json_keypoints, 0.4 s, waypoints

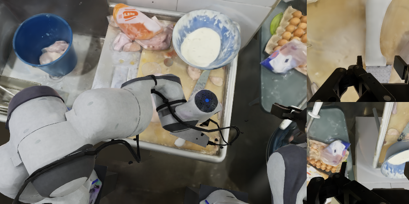R 349 -360 631, 46 0 -89, 0 100 0, 88. L 320 -101 328, 0 1 -100, 19 98 1, 55. Camera 119 9 1345, 24 4 -97, 18 -98 0
{"right": {"points": [293.6, -359.5, 737.7, 349.1, -414.0, 631.5, 349.3, -305.6, 631.3]}, "left": {"points": [319.7, -102.0, 448.1, 327.2, -64.7, 328.3, 313.0, -137.9, 327.9]}}

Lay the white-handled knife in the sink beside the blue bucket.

{"left": {"points": [320.7, -102.1, 431.4, 327.8, -65.2, 311.5, 313.6, -138.4, 311.3]}}
